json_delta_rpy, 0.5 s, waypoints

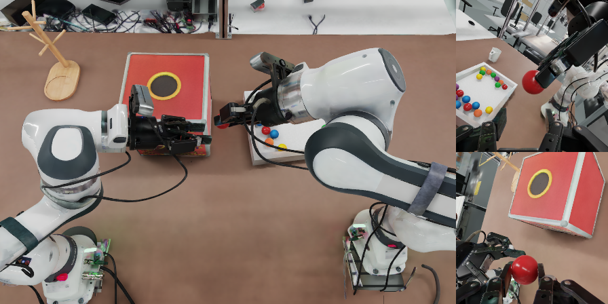R 234 -8 471, 21 67 -71, 21 -74 -64, 35. L 221 44 438, 9 -94 -34, -82 -26 51, 52. Camera -73 23 1027, 38 -5 -92, -9 -100 2

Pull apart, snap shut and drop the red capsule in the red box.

{"right": {"position": {"x": 2.3, "y": 3.9, "z": 15.2}, "rotation": {"roll": -11.9, "pitch": 29.4, "yaw": -41.5}, "grip": 0.00}, "left": {"position": {"x": 3.7, "y": 6.9, "z": 41.9}, "rotation": {"roll": -9.0, "pitch": 20.6, "yaw": 10.0}, "grip": 0.62}}
